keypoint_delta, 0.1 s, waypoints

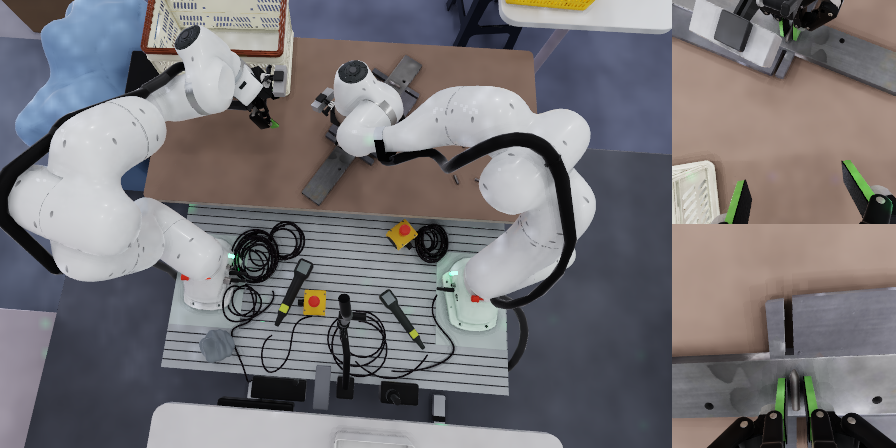R 50 1154 563, 0 100 -1, 57 0 82, 18. L -165 1044 600, 42 91 0, 0 -1 -100, 88. Camera 1182, 1 97 25, 100 -1 0

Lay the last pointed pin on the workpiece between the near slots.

R501486499492500489507500511 L501500499499501501500499501
